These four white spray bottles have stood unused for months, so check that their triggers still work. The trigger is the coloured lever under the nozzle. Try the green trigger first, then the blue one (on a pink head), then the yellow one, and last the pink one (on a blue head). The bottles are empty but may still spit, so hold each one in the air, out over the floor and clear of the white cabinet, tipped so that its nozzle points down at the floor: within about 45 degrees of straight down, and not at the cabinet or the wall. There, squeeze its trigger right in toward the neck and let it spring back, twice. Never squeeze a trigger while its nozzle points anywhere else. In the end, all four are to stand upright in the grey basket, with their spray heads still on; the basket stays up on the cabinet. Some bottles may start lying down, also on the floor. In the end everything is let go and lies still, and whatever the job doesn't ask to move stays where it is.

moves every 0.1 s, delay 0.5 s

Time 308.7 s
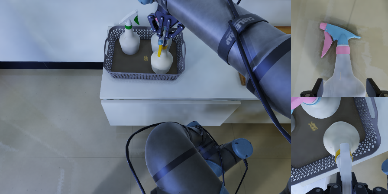C562 R517643380491596475589497455014 L585771302492600506528508404067

R500500500500500500531 L501507500
R500500500500500500531 L501514500
R500499500500500500531 L501526501
R501499500500500500520 L500534500
R501490502500500500508 L499536501
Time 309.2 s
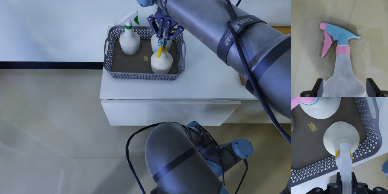C562 R517644380491596475589497455014 L585771302492600506528508404067

R502482505 L498535501
R503467509 L498526501500500500460
R504461511 L498519501500500500460
R504462510 L498509500500500500460
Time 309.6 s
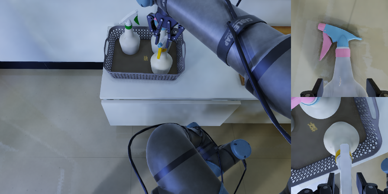C562 R517644380491596475589497455045 L586778302492600506528508404067

R503470508 L499505500499500500474
R502485504 L499502499499500500487
R501494502 L499503499499500501487
L499503499500500501487
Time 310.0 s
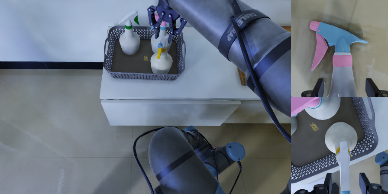C562 R518635382491596475589497455045 L585788303492600506528508404049

L499503499
L499502499
L499502499
L499502498
